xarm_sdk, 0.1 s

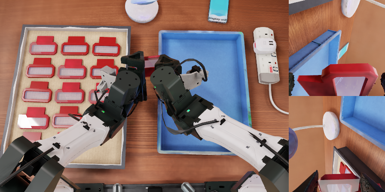R 364 -30 149, 85 13 -52, -51 -5 -86, 45. L 360 33 131, 81 -33 -48, 52 4 86, 91. Camera 35 22 888, 30 0 -95, -1 -100 -1
right.set_servo_cartesian([363.6, -30.0, 148.7, -121.1, 1.5, -81.8])
right.set_gripper_position(421)
left.set_servo_cartesian([360.2, 33.2, 130.7, 119.0, 11.7, 74.1])
left.set_gripper_position(849)

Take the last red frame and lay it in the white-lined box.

right.set_servo_cartesian([362.7, -30.2, 146.9, -121.4, 1.4, -81.8])
right.set_gripper_position(292)
left.set_servo_cartesian([360.2, 33.1, 130.9, 119.0, 11.7, 74.1])
left.set_gripper_position(850)
